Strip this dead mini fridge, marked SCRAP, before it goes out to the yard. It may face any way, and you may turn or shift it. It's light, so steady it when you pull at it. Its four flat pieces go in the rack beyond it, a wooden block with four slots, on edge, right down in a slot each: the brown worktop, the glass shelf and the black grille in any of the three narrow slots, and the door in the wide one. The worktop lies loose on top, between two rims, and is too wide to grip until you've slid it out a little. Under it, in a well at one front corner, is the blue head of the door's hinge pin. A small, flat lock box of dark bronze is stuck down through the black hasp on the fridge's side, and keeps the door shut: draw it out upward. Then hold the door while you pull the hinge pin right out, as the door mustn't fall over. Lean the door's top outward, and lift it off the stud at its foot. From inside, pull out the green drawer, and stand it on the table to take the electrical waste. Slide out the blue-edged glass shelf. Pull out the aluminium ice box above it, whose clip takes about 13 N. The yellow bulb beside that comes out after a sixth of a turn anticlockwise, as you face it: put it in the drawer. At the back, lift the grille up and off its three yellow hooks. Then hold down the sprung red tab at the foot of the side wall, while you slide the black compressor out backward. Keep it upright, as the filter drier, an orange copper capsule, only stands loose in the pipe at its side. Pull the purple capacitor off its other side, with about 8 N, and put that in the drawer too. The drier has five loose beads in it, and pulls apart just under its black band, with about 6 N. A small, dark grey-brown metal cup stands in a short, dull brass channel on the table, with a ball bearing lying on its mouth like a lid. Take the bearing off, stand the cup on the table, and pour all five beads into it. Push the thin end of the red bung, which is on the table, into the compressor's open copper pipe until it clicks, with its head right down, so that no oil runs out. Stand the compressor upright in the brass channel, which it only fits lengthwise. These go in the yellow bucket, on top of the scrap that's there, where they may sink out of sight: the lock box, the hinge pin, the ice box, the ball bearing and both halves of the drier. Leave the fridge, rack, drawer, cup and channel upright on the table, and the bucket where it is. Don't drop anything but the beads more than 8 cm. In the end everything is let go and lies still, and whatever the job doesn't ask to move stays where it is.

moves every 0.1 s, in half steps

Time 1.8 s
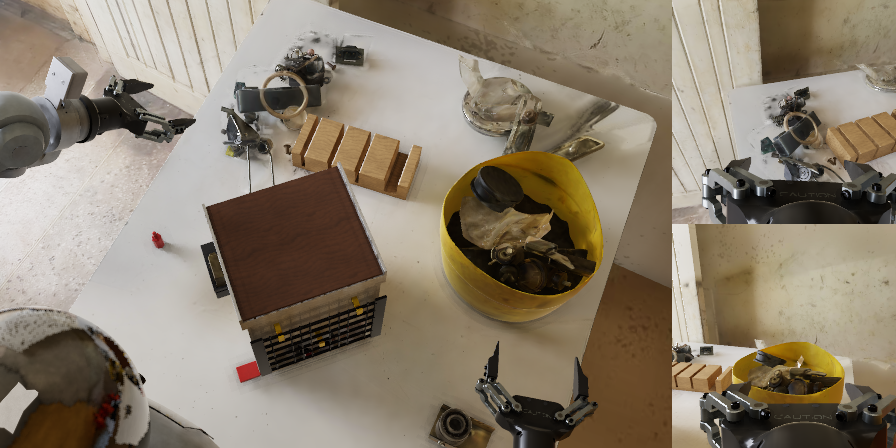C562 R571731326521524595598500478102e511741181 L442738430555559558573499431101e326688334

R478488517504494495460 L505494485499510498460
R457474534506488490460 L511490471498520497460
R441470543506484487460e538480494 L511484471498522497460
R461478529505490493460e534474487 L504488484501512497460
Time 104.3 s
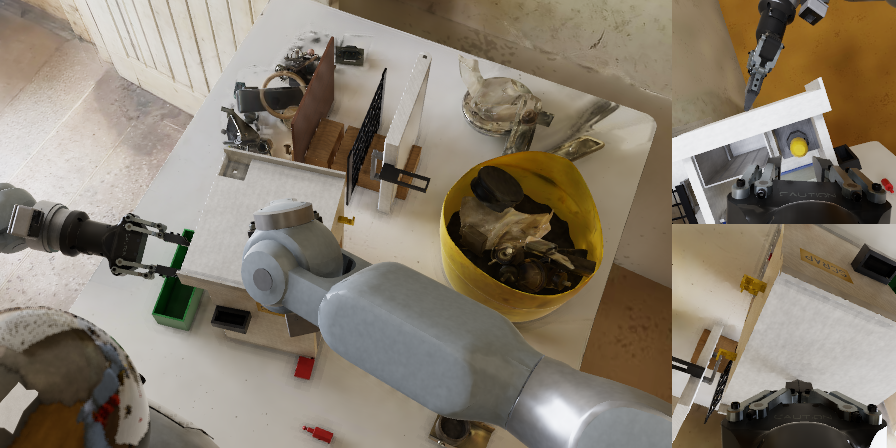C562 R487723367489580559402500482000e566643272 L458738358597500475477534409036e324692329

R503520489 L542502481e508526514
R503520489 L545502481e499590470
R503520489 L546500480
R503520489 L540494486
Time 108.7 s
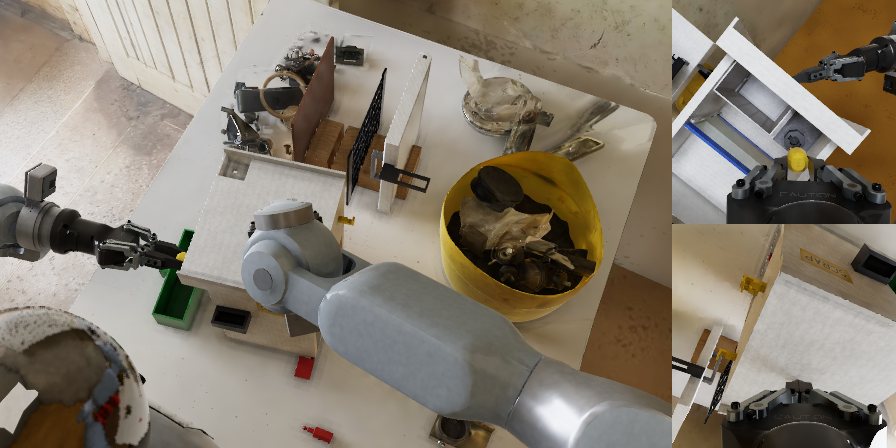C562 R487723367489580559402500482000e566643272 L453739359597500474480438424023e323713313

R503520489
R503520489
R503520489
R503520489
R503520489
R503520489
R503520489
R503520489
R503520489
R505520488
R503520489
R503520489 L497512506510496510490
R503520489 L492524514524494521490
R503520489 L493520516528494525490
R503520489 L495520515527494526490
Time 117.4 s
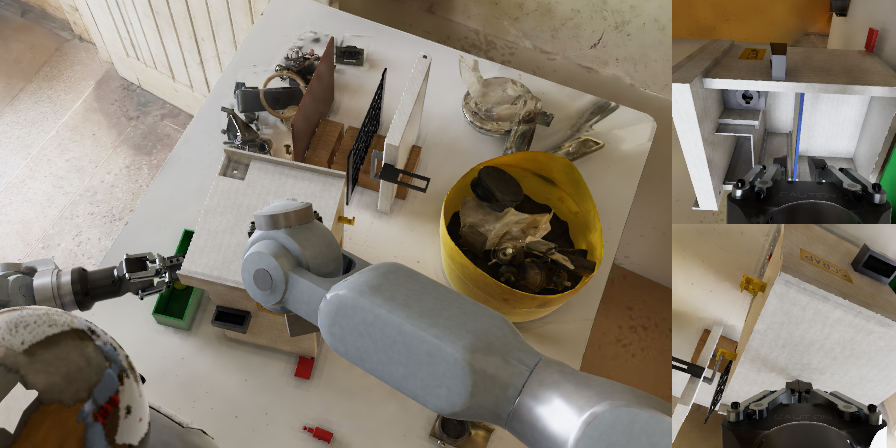C562 R487723367489580559402500482000e566643272 L456756367598500522500600499025e328685337

R505520488 L501506502504504500500
R503520489
R503520489
R503520489
R503520489
R503520489
R503520489
R503520489
R503520489
R503520489
R503520489
R505520488
R503520489
R503520489 L529500506
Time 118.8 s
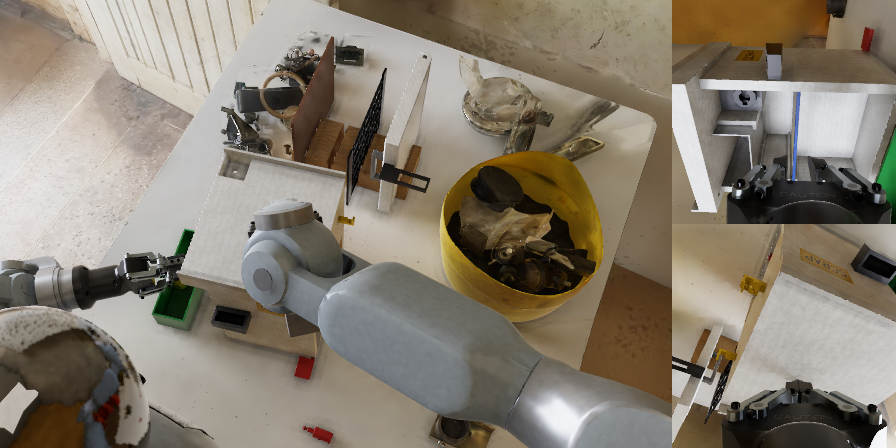C562 R487723367489580559402500482000e566643272 L457757367598500521500600500025e329685340

R503520489 L558500513
R503520489 L557496511
R503520489 L547496510
R503520489 L544498512
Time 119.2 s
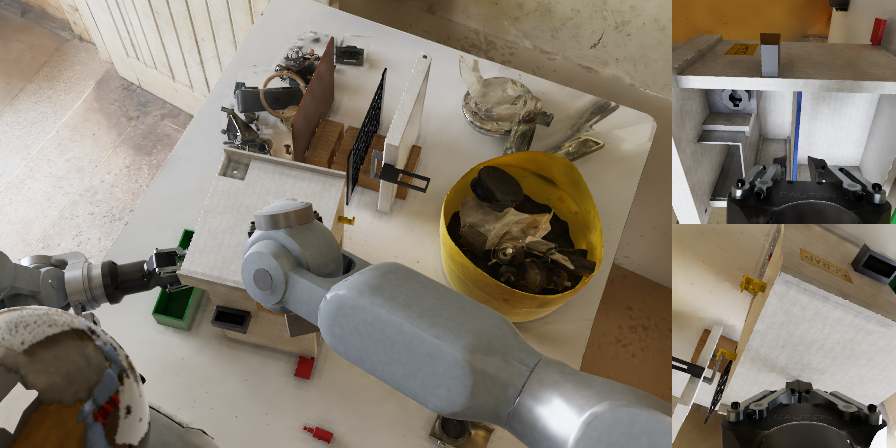C562 R487723367489580559402500482000e566643272 L468757369598500521500600500025e336688349

R503520489 L545496511
R503520489 L541498511
R505520488 L523498508500498500475
R503520489 L505500504500498500475
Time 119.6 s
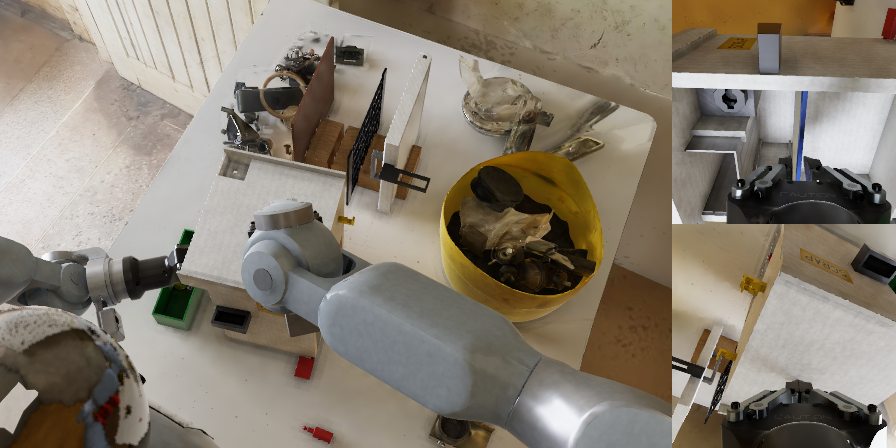C562 R487723367489580559402500482000e566643272 L475756371598500521500600500010e340689354

R503520489 L499500503500498500486
R503520489
R503520489
R505520488
R503520489 L482498508
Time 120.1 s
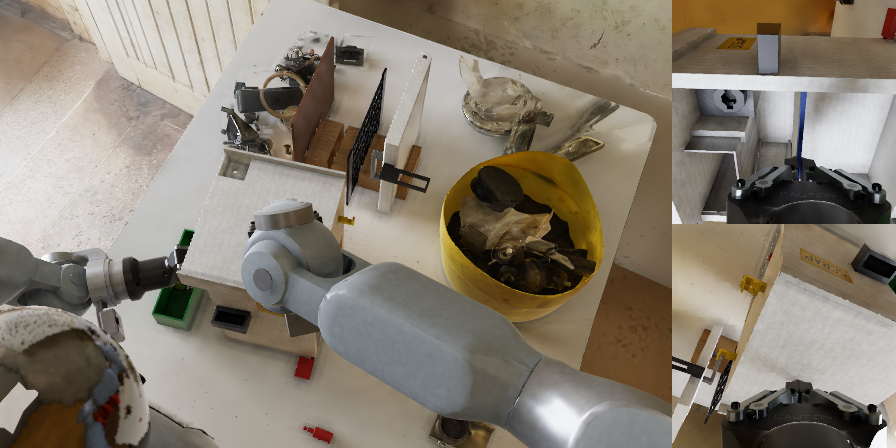C562 R487723367489580559402500482000e566643272 L474756371598500522500600499004e339689353

R503520489 L463498512
R505520488 L444498518
R503520489 L433498520
R503520489 L450498517
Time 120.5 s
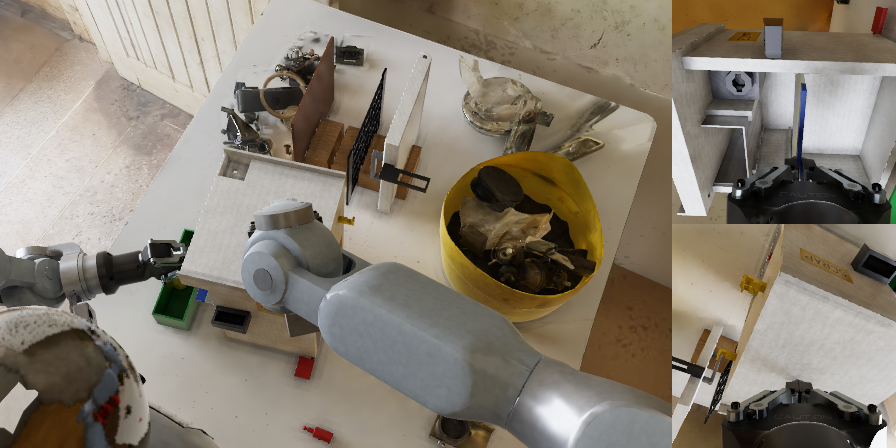C562 R487723367489580559402500482000e566643272 L463756373598500522500600499004e333687345

R505520488 L450498517
R505520488 L439498519
R503520489 L445500520
R503520489 L446498519
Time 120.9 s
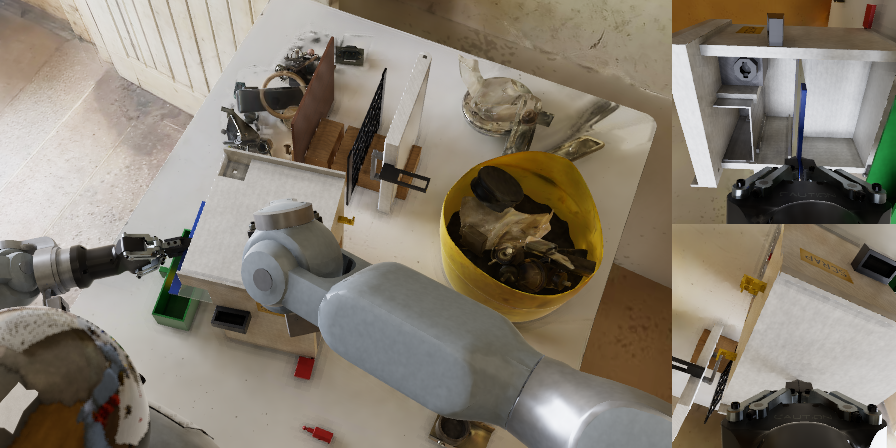C562 R487723367489580559402500482000e566643272 L453756376598500521500600499004e328685338

R505520488 L444498518
R505520488 L446498519
R503520489 L470498512
R503520489 L475498512
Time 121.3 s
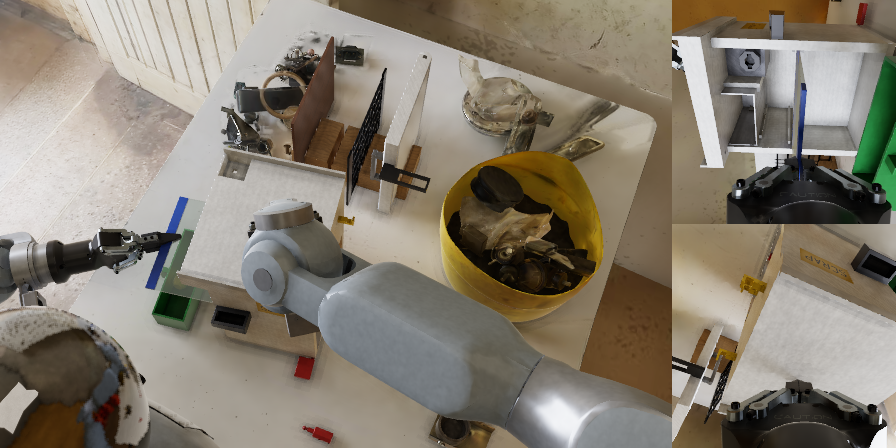C562 R487723367489580559402500482000e566643272 L444757378598501522500600499004e325684332

R505520488 L474498510
R505520488 L473494513
R503520489 L478492510
R503520489 L483492510
